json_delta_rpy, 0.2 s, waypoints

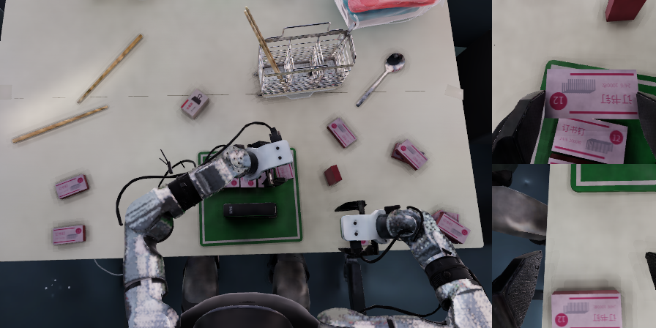R 171 -212 55, -2 57 -82, 100 4 1, 79. L 316 -81 61, 13 -68 -72, -98 -21 2, 68. Camera 149 7 863, 21 -1 -98, -1 -100 1

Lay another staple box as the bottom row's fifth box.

{"right": {"position": {"x": 0.1, "y": 0.2, "z": 0.0}, "grip": 0.97}, "left": {"position": {"x": -5.8, "y": -12.7, "z": 7.6}, "rotation": {"roll": -1.0, "pitch": -0.4, "yaw": -9.7}, "grip": 0.68}}
